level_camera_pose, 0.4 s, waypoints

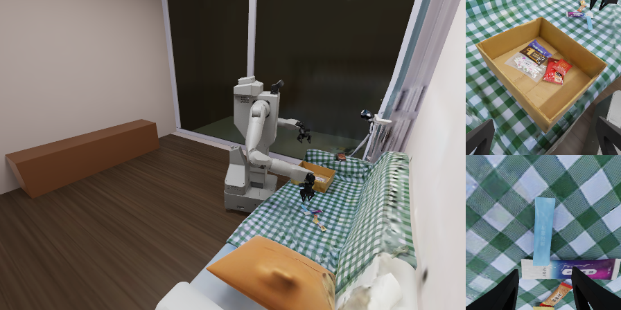R 580 1067 1410, 0 100 -1, 97 0 23, 48. L 735 832 2044, 10 57 -82, -98 -9 -19, 89. Base. Camera 1154, 0 43 90, 100 0 0
R645767603500600499597500523048 L684708761510557418402491481089 B500500500

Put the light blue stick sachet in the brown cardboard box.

R645786604500600501598500518047
